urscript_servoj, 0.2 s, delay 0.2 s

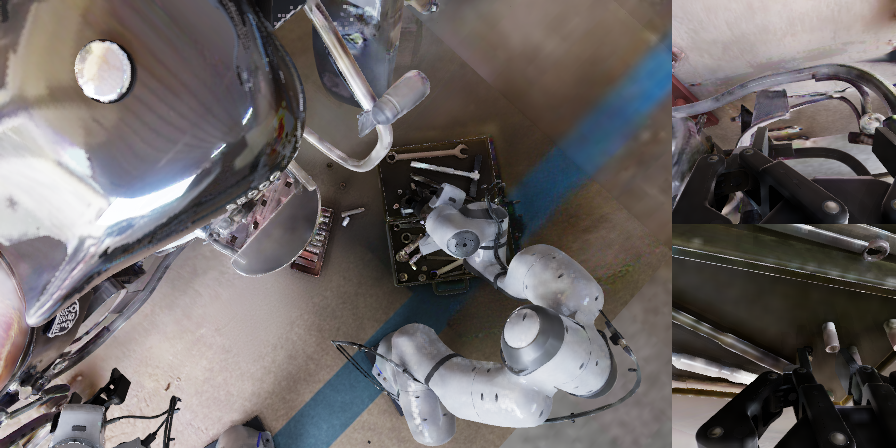R joints -108 30 53 -142 -131 179 76, 382 -521 32, 49 -9 -87, 18 98 0, 30. L joints 4 -62 8 -160 3 126 6, 348 323 367, 47 1 -88, -2 100 0, 88. Camera 314 -201 1399, 8 -6 -100, -50 -87 1
servoj([-1.8870, 0.5323, 0.9203, -2.4703, -2.2805, 3.1328, 1.3307]) # right
rq_move(170) # right
servoj([0.0756, -1.0892, 0.1326, -2.7930, 0.0533, 2.1940, 0.1046]) # left
rq_move(1) # left

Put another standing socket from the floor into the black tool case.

servoj([-1.8766, 0.5337, 0.9106, -2.4630, -2.2791, 3.1466, 1.3241]) # right
